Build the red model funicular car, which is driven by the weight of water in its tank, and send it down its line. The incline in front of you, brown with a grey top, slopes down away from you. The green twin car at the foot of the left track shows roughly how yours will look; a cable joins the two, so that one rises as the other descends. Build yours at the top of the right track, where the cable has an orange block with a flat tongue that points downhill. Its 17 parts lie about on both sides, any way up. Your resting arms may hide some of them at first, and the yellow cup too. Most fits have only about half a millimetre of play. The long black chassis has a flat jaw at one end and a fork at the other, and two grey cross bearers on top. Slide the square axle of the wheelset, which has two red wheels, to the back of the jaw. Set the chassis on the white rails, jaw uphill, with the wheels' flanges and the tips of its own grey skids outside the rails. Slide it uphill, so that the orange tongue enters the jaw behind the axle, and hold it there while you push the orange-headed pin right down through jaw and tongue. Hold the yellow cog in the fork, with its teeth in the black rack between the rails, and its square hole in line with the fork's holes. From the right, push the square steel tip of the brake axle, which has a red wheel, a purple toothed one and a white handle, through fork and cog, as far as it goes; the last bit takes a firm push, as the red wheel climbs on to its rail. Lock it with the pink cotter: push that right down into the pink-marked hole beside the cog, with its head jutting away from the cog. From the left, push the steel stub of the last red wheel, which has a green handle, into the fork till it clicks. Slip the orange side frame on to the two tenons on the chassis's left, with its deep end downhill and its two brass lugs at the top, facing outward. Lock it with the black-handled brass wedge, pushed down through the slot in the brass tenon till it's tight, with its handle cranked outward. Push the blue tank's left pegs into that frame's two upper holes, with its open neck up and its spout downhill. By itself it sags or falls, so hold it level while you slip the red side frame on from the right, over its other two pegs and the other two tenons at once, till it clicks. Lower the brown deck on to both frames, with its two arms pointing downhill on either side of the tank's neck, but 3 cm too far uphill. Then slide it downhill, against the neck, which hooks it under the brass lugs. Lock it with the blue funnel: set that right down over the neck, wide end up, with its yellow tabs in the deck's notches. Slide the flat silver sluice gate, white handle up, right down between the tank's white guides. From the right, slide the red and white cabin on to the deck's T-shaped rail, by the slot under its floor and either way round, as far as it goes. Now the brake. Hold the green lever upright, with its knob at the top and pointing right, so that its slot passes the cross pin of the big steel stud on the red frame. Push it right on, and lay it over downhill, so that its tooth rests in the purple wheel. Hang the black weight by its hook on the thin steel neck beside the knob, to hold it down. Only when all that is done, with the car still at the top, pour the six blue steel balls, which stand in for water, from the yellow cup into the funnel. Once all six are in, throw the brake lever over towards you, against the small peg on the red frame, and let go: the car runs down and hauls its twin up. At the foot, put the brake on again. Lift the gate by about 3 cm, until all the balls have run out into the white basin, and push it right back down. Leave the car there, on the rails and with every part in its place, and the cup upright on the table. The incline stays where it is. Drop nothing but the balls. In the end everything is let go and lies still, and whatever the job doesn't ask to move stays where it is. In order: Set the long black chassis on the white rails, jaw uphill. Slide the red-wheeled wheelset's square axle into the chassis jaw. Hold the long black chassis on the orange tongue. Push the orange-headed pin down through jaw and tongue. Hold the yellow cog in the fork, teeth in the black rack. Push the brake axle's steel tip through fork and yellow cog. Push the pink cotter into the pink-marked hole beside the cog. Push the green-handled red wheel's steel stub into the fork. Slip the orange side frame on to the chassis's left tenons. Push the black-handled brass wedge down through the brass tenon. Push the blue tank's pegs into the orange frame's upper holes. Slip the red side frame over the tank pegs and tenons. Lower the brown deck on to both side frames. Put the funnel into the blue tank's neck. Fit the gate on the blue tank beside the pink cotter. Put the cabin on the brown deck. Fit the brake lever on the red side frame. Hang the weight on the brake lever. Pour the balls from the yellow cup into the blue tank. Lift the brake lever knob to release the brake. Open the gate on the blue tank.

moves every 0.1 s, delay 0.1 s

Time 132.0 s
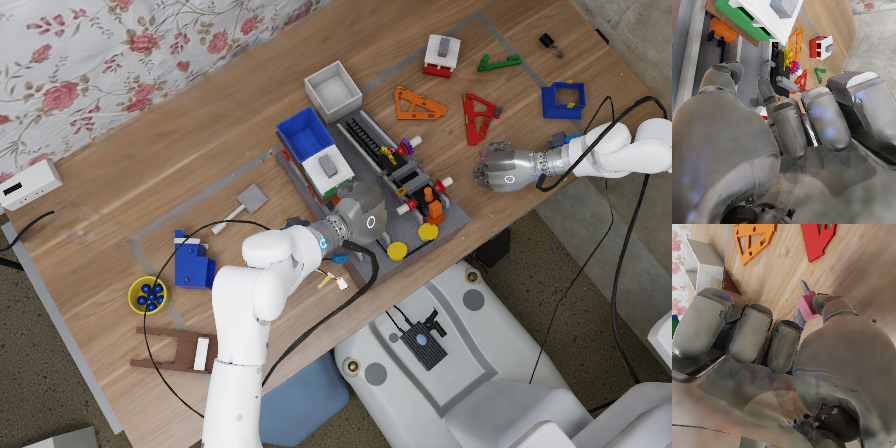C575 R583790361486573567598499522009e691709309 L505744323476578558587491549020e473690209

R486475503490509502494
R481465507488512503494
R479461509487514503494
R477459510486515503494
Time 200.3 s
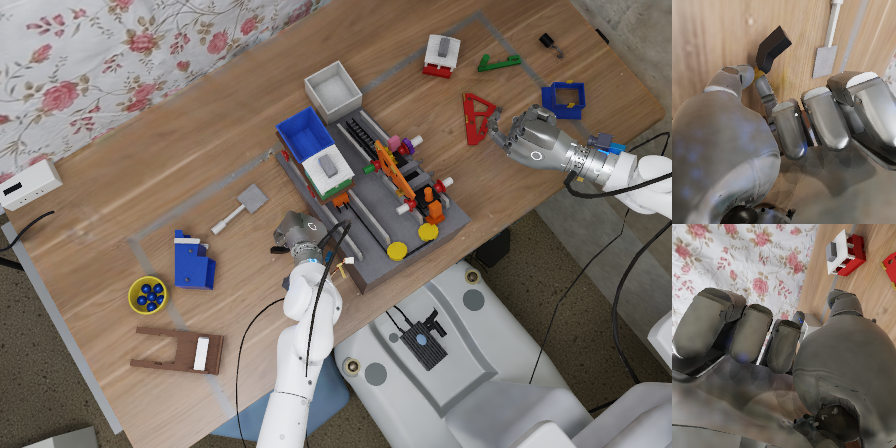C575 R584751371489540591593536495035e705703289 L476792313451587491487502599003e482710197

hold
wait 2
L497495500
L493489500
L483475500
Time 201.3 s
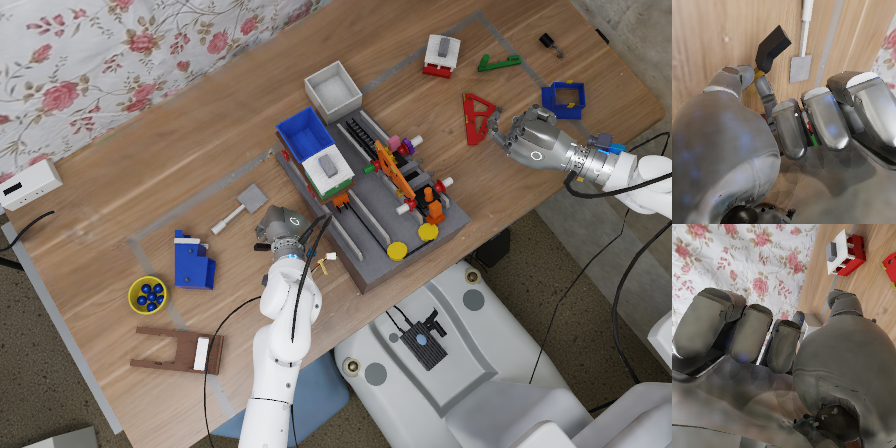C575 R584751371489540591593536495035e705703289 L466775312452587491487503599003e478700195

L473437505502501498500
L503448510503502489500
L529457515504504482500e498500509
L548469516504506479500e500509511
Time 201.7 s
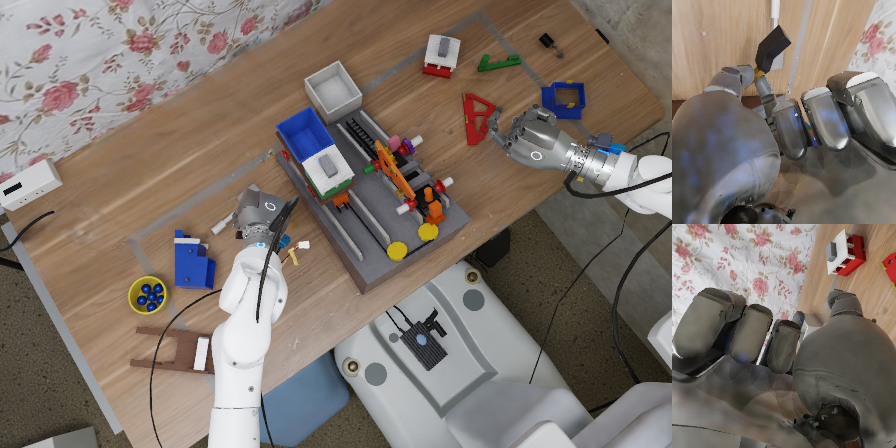C575 R584751371489540591593536495035e705703289 L466756314463593494491502600003e476693195

L555477516504505479500
L557480513503505479500
L557477513504505480500
L556473512504505480500
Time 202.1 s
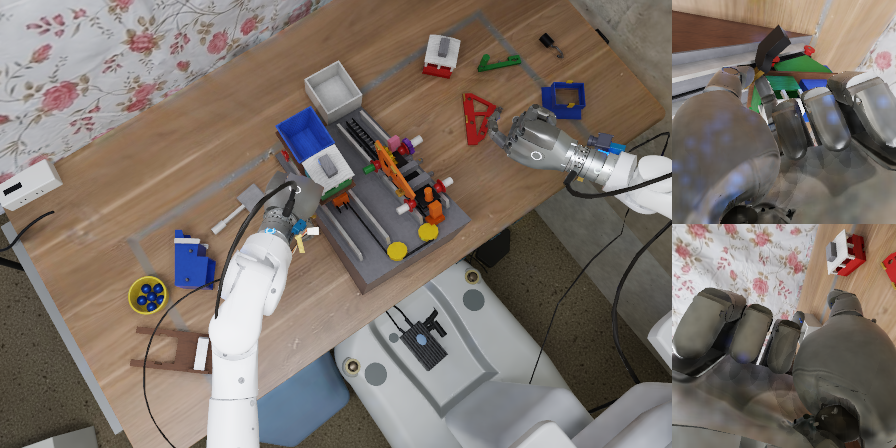C575 R584751371489540591593536495035e705703289 L491745321496600502499498600003e476696199

L557471511504505479500
R498497500498500501500 L556468510504505479500
R496495499496500503500 L554466509505504479500
R491486498493499506500 L552463508505504479500
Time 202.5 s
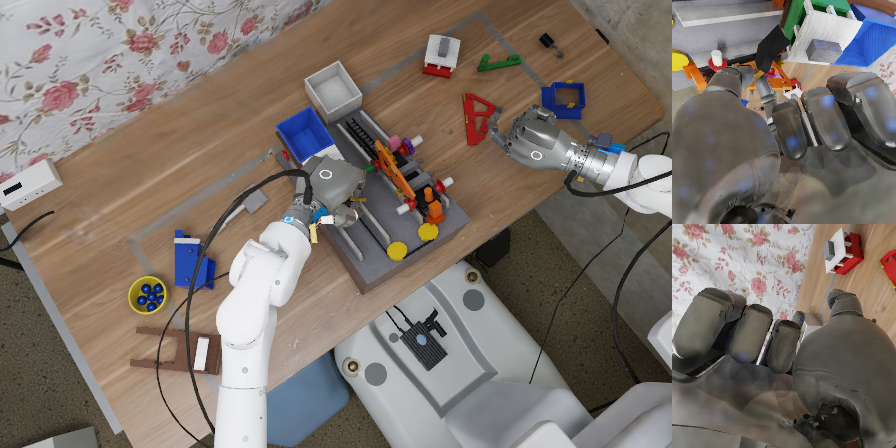C575 R584751371489543590593537494035e705703289 L511733324523597506504492600003e477699202

R488480497490499509500 L551461507504504479500e506518509
R483469497485499513500 L548458507505504478500e507519510
R479464495481499516500 L547455506505504477500
R477457496481499518500 L542452505505503477500
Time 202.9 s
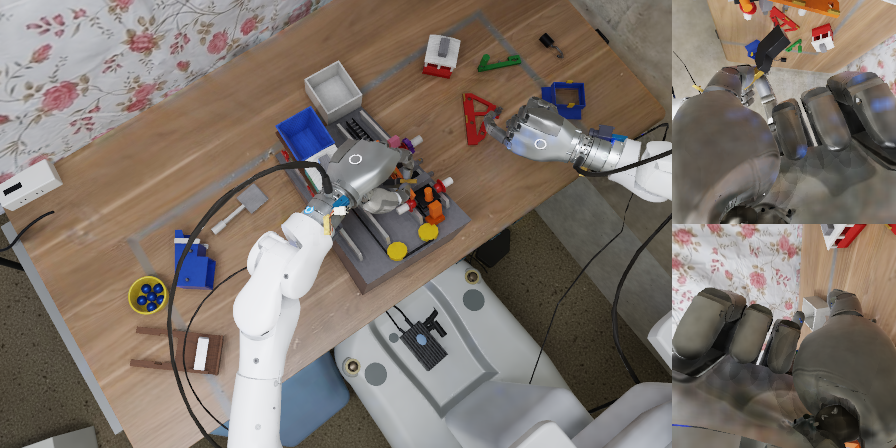C575 R578744368481559579587548485035e704704290 L531717327552585511505484599003e479705205

R477458496480499518500 L539449504505503476500
R477458497479499518500 L534446502505503475500
R477459497479499518500 L531445502504503475500
R477459496479499518500 L525442502504502474500
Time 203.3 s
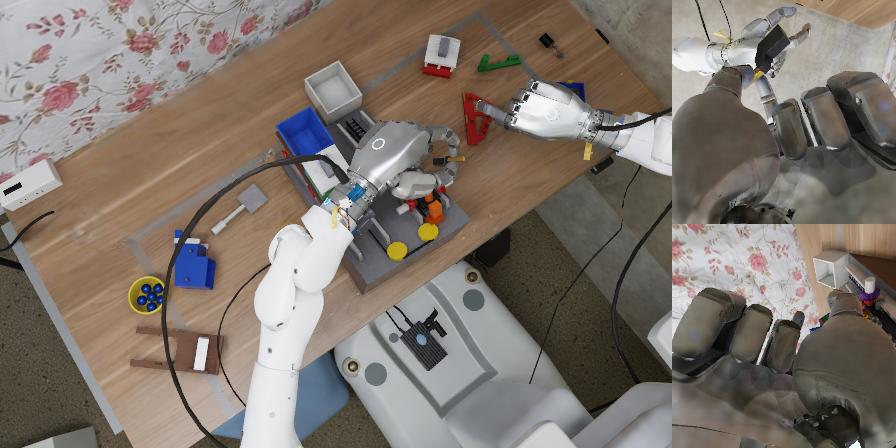C575 R569729364462574556572562468035e702706295 L546695329578561513502476597003e481711209

R476460495478499518500 L522439502505502472500
R476461495478498518500 L513439501505502471500e518526515
R476462495478498518500 L506438500504503470500
R476462495478499518500 L496440501503502468500
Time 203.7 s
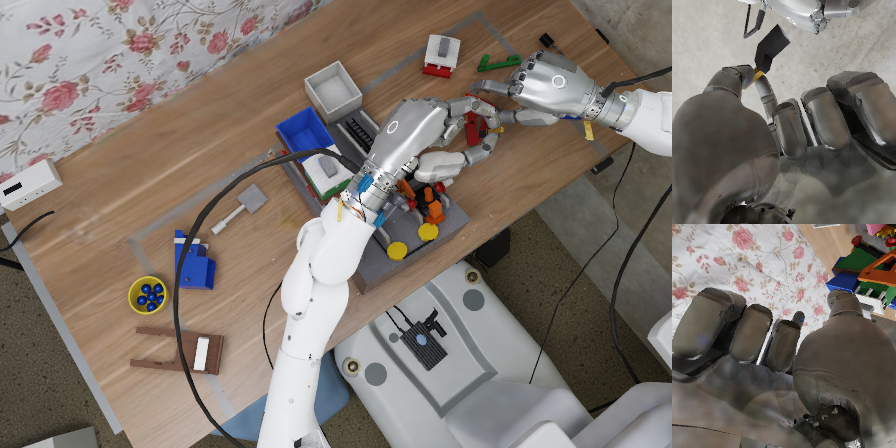C575 R559711361439575526554564445035e697709301 L553666330597519513493471595003e488720215

R475462493478499518500 L491443501503501468500
R475462491477498519500 L482451502502501468500
R475462490477498519500 L477456502501501469500
R475462490477498519500 L469464505500501468500
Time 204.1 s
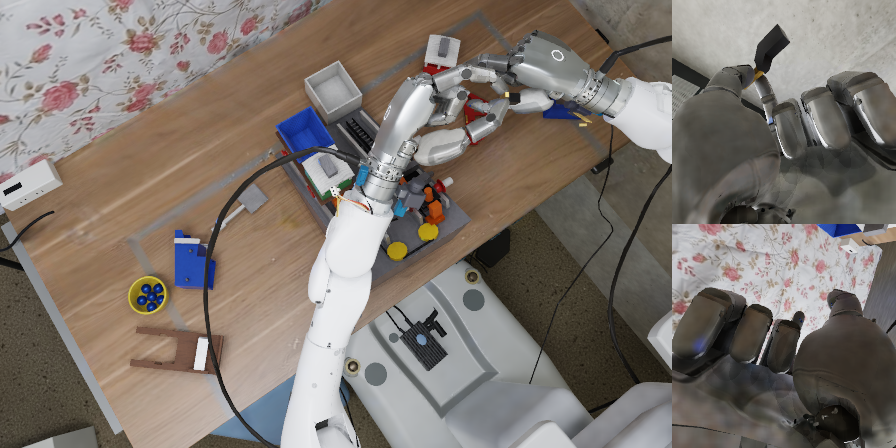C575 R549697359420561501539553425035e691714305 L546645330596474512481474595003e496729221

R474461489478498519500 L466469505500501468500
R474461489477498519500 L460479507499501468500
R474460488477498519500 L456486509499501468500
R474460487478498519500 L454497512497501468500
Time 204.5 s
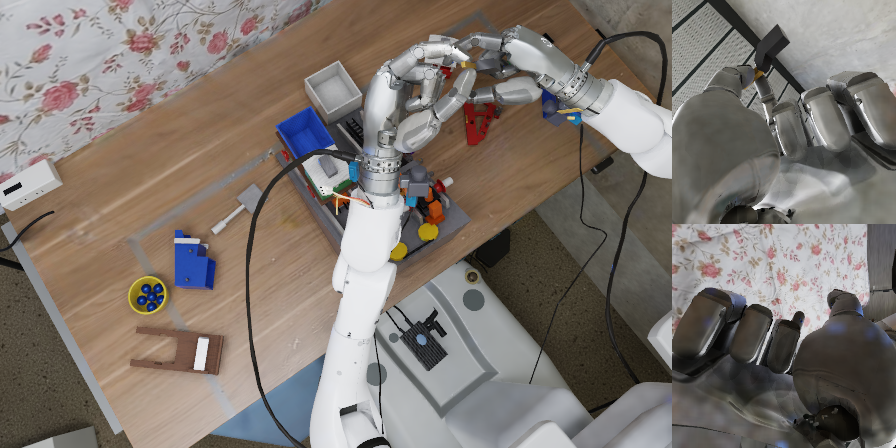C575 R541684357409538485529536411035e682723308 L533635332579439510474483595003e506735225

R473459486478498519500 L453505514496501468500
R475462487479497517500 L454516516495501469500
R477463487481497517500 L454523518495502468500e540514509
R481468489484498514500 L461530519494502470500e540512507
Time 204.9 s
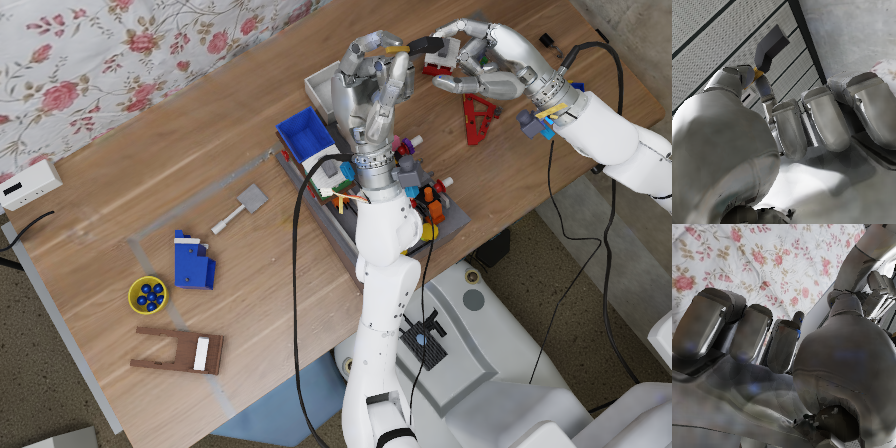C575 R532670353403508477524513404035e665734310 L514637338545412513472500596003e518741229

R483473489486498512500 L467533517494502472500
R487478491489498510500 L482535513495502480500
R489482492491498508500 L496535510497501488500
R493488495494499505500 L505532508498501494500
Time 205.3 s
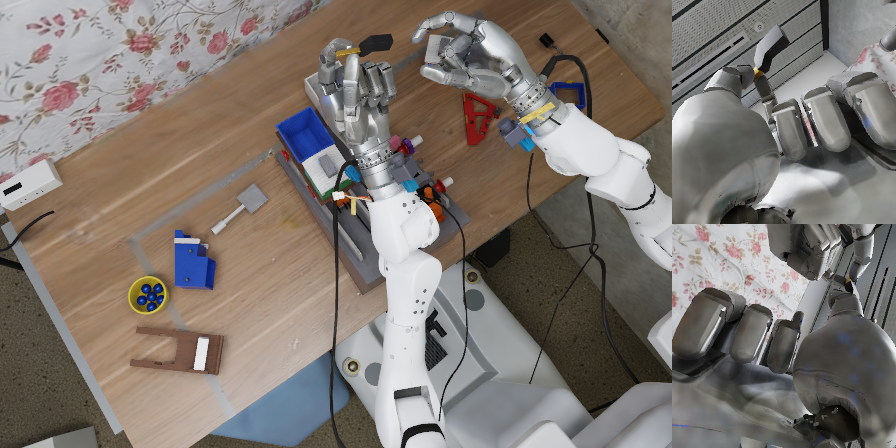C575 R526661351404488475525498403035e650741308 L503648343515403519477515596003e530744230

R496492496497500503500 L509528506499501497500
R498496498 L507520504
R499497498 L505514503
R500498499 L503507502
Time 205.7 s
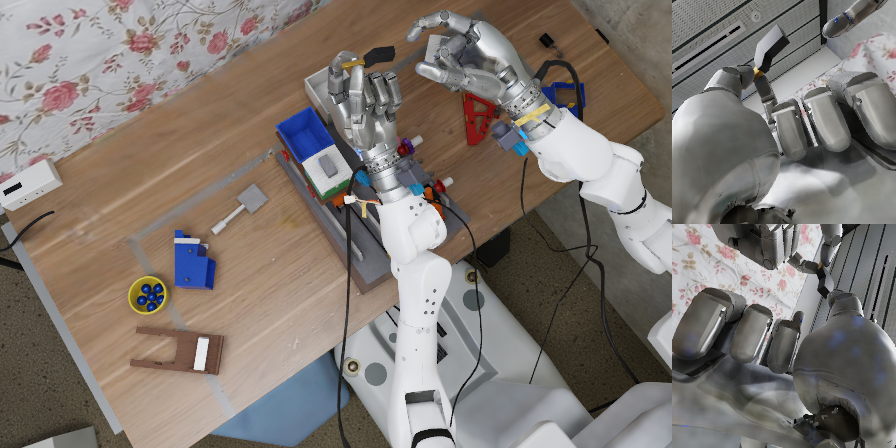C575 R525659350404483476525494403035e645742307 L505657345511403519478517596003e535746228

R500498499 L502504501
R500498499 L501502501
R500498499
hold
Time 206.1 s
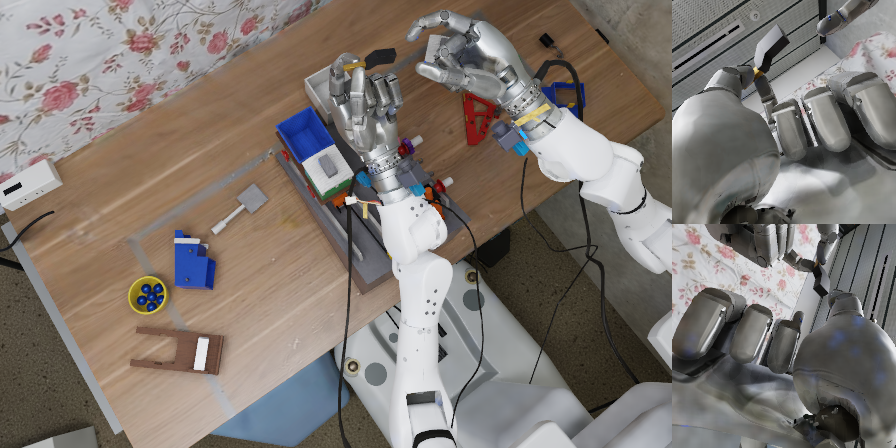C575 R525659350404483476525494403035e645742308 L505658345511403519479517596003e535746228

hold
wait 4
R491498497501501499500
R485497494501502498500
R484496491
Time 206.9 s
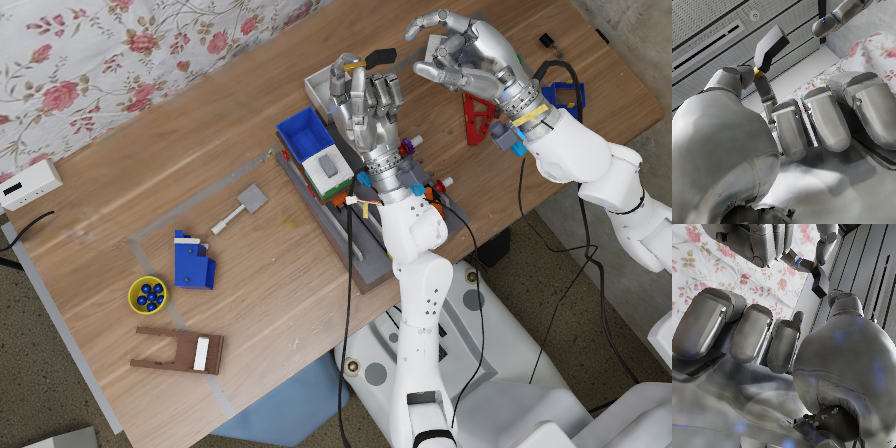C575 R523658349404484477524495403035e643742308 L505658345511403520479517596002e536746228

R486497493
R488498496
R489500498
R493500499
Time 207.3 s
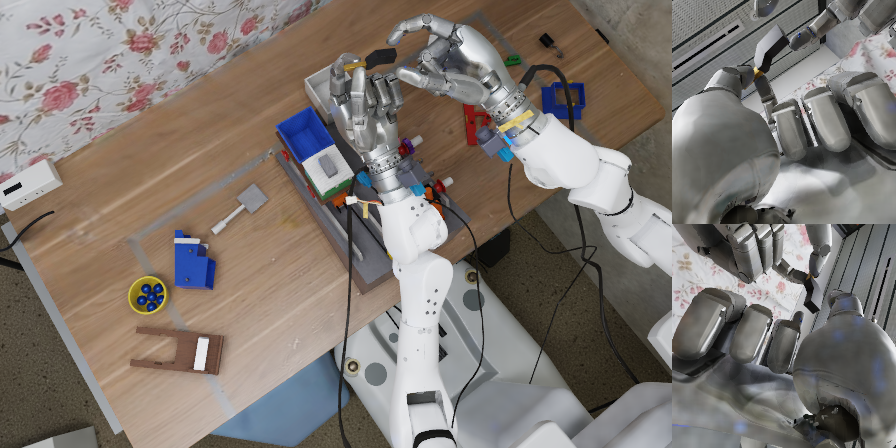C575 R517657347404485477524495403035e638741310 L505658345511403520479517596002e536746228

R494499499501500500493
R493499500501500500493
R493499499
R496499500500500500491
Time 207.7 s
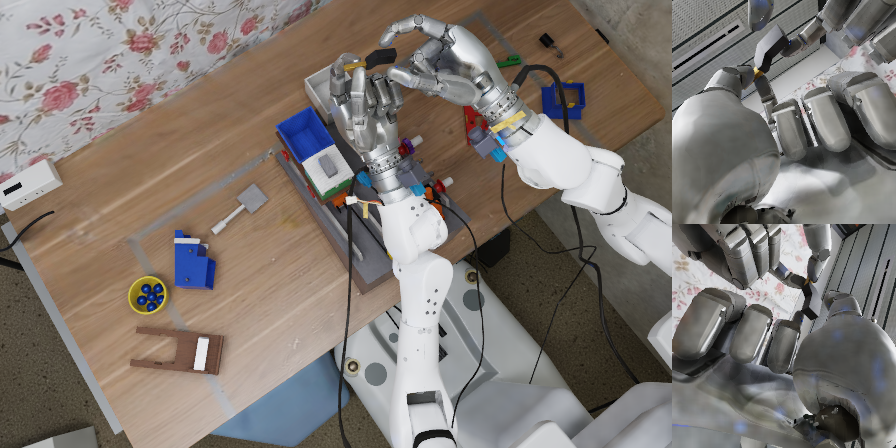C575 R515656346404485477524496403030e636740311 L505658345511403520479517596002e536746228

R498499501500500500490
R499499502500501500487
R499499502499500500492
R499500500499500499489
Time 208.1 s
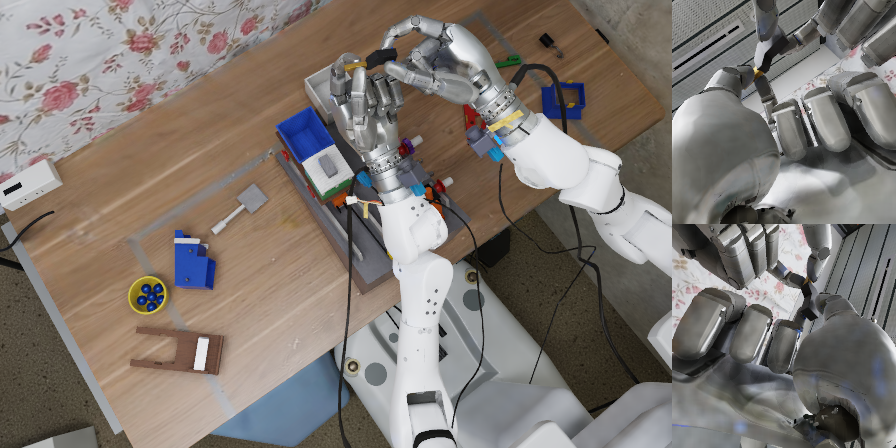C575 R515656347404484478523496403011e635740312 L506658345511403519479517596002e536746228

R500501499500499499492
R500500499500499500494
R500500499500500500494
R500501499500500500494
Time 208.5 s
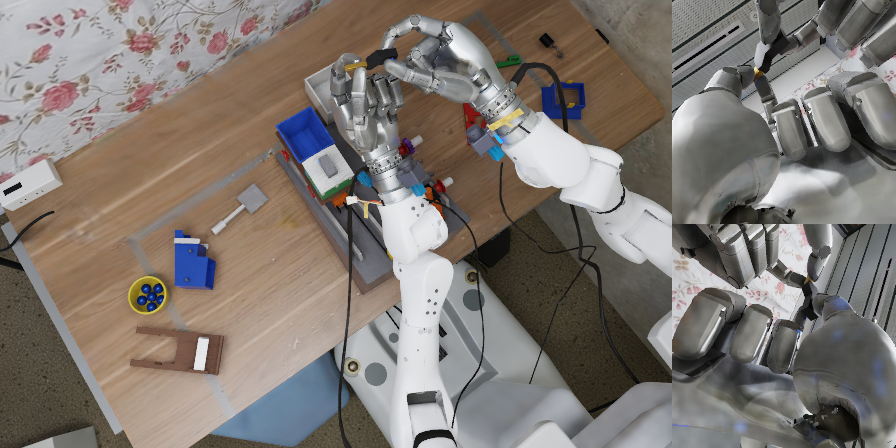C575 R515656347404485478523495403009e634740312 L506658345511403519479517596002e536746228

hold
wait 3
L500500500500500500514
L500500500500500500509
L500500500500500500512
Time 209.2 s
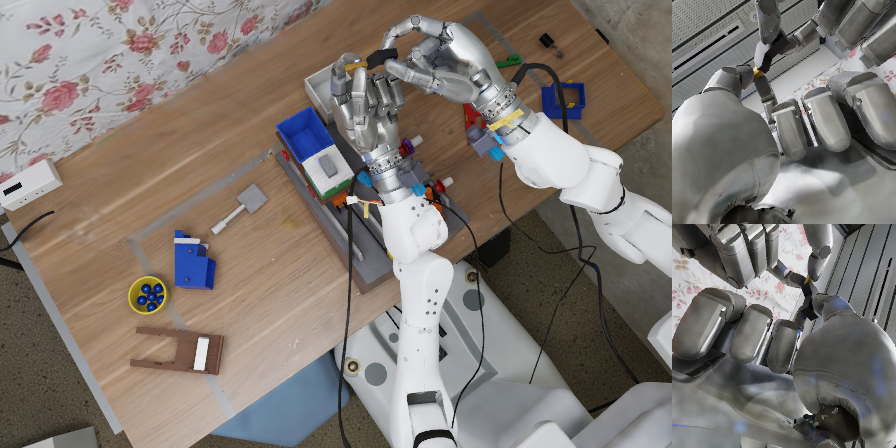C575 R515656347404485478523496403009e634740312 L506658345511403520479517596008e536746228

L500500500500500500509
L497505498500500500509
L495510496500500500506
L490520494
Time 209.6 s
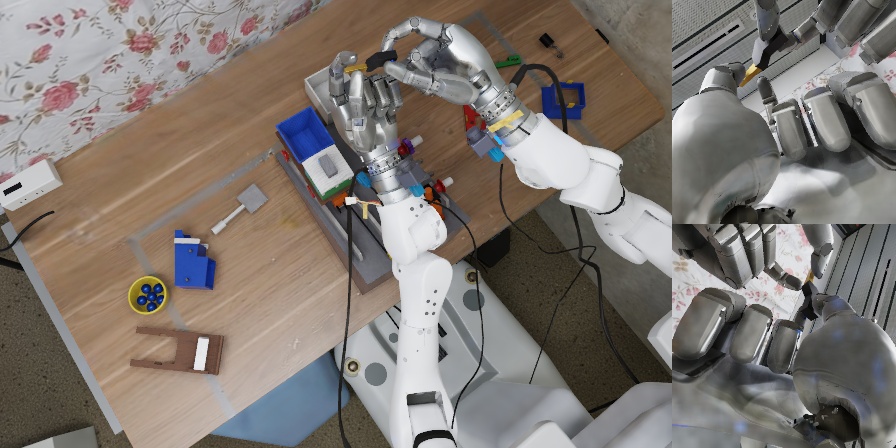C575 R515656347404485477524495403008e634740312 L505659345511403519479517596018e535746227

L486528492
L490521495
L496510499
hold
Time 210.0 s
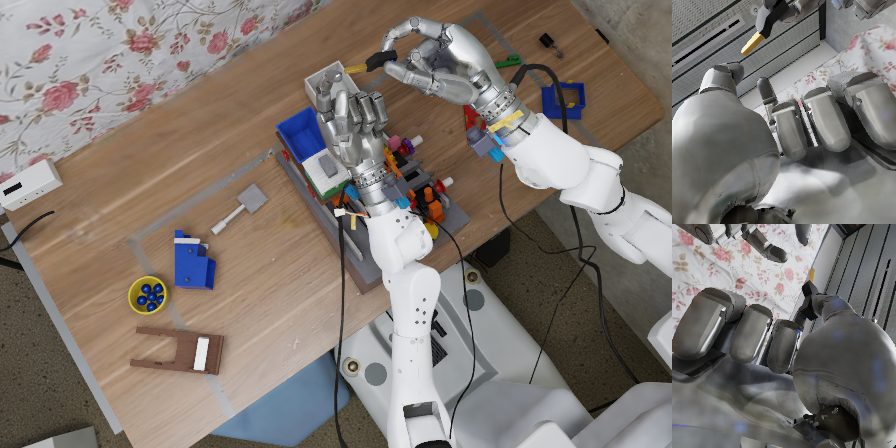C575 R515656347404485477524495403008e634740312 L501666342511403520478517596019e535747222

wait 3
R498501503501499497495 L498500497
R497503505501498494495 L494500495
R495506510503496488495 L485499489
R493509513505494483495 L480499484
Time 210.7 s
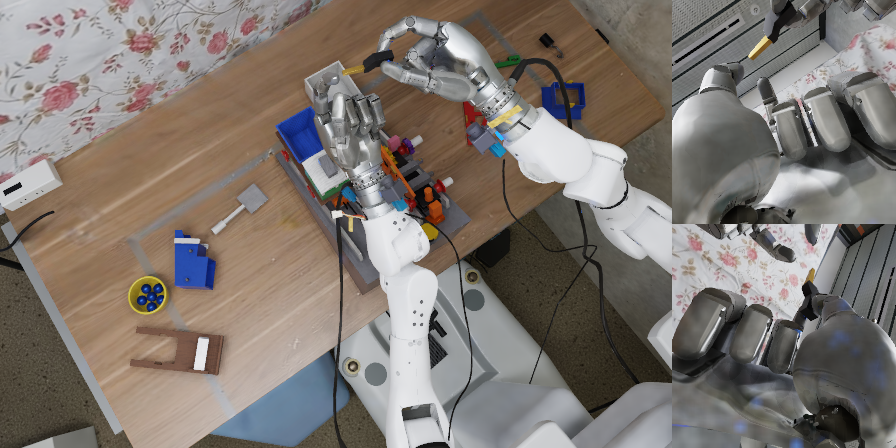C575 R513659348404492475526494404008e635737316 L499667341511403520479517596019e534747221

R493511519507493477495 L480499484
R492514521507492473495 L483499487
R494517520508492472495 L489499491
R495520516508491472495 L493499493
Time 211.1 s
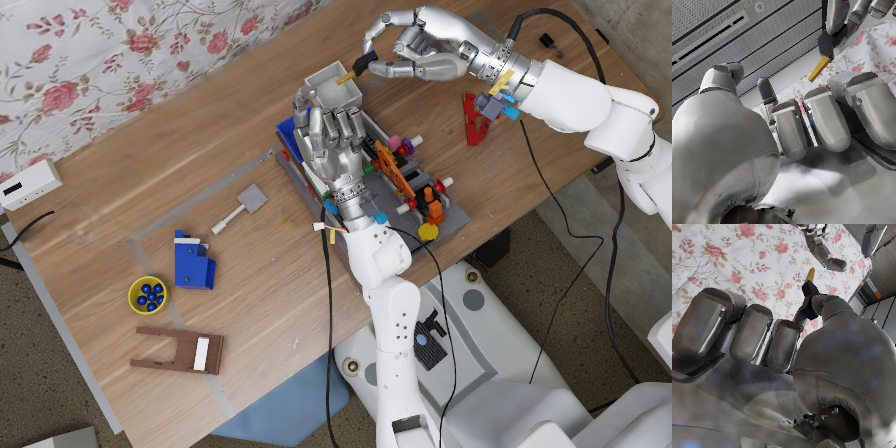C575 R509668354411528464535490407008e638721332 L492667336511403520479517596019e531747217

R497531508508490471495 L498499497
R500537504508491471495 L500499498
R503547498508491471495
R505553493508490470495
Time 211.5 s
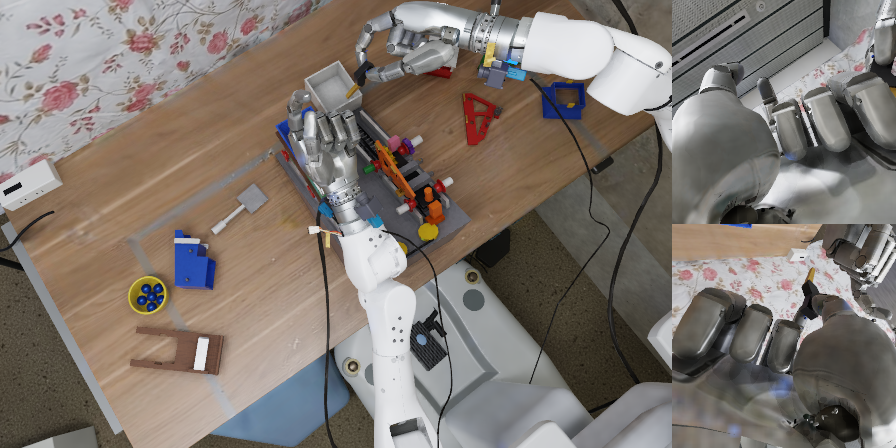C575 R510685356439568458542483411008e642695345 L490667335511403520478517596019e530747216

R509559487507490471495e494456510
R512560484506491473495
R514562482506491474495
R515562480506492475495
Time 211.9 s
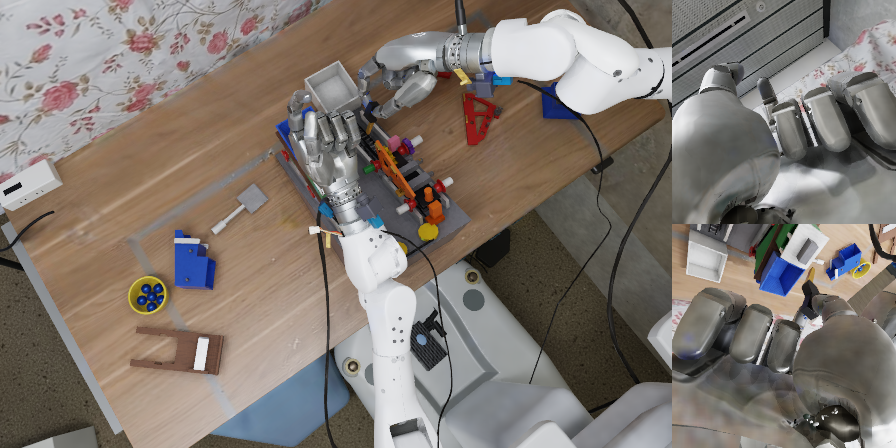C575 R513706351471586459545475414008e639682348 L491667335511403520478517596019e530747216

R514559478505492478495
R514556478504493480495
R513548482504494483495
R512542484503495485495
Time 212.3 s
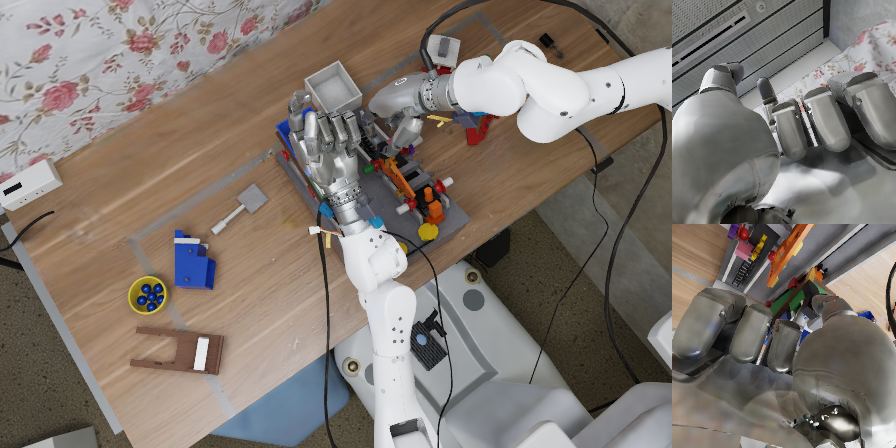C575 R520731343504593464545466417008e631677349 L491667335511403520479517596019e530747216

R510532488502496488495e482502499
R508526490502497490495e485503498
R504518493501498494495
R504513494500498496495
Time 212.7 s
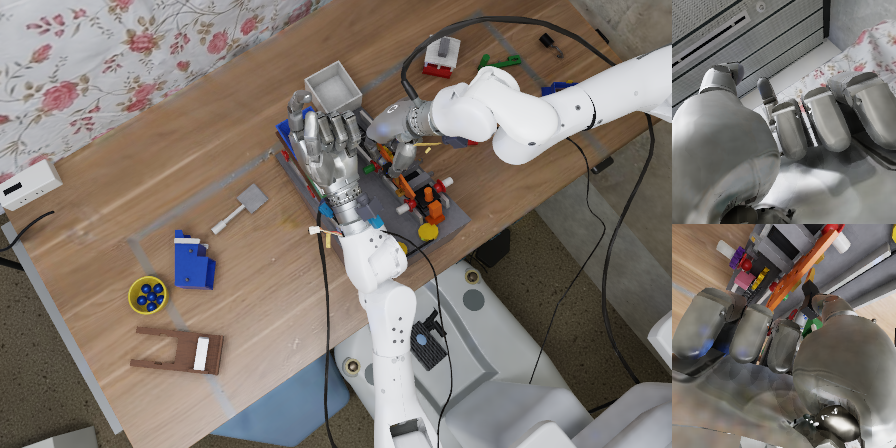C575 R523741339517593467543463418008e626676349 L491667335511403520479517596019e530747216

R501504498
R500501498
hold
hold
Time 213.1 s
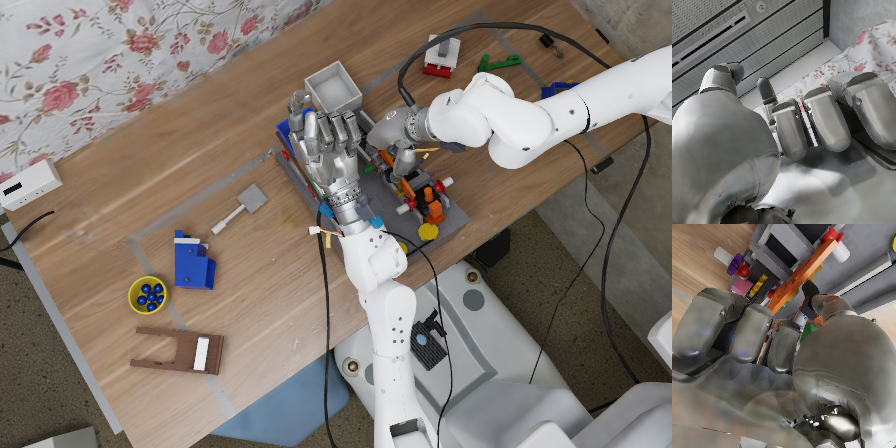C575 R523743339520592467544462418008e625677349 L491666335511403520479517596019e530747216

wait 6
R501502499
R502504499
R502506498
R503507499
R503508499
R503508499
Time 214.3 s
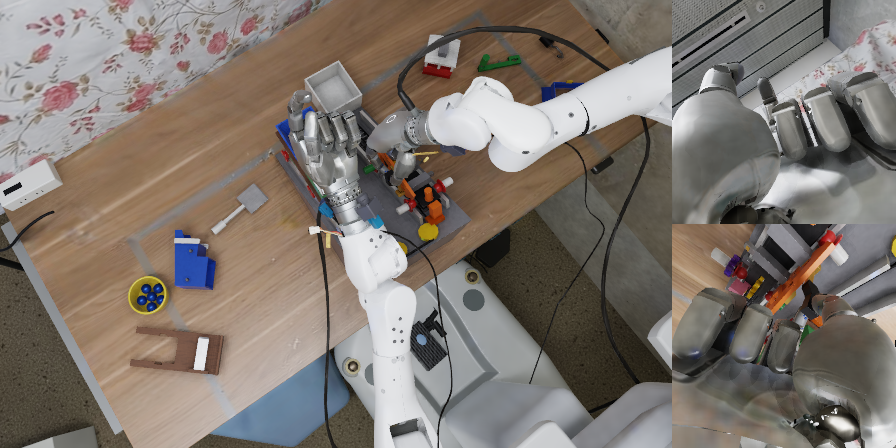C575 R524745338520592468544462419008e625678348 L491666335511403520479517596019e530747216

R503505499
R503504500
R501502500
hold
